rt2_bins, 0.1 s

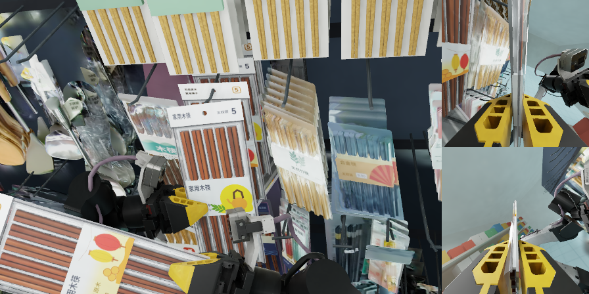R 30 1 1247, -6 90 43, 68 36 -64, 9. L 189 22 1179, 10 -99 7, -93 -7 37, 9. Camera -248 -204 1743, 69 26 -67, 19 -96 -18

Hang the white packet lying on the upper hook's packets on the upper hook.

0 128 128 128 128 128 128 255 130 128 129 128 128 128 254
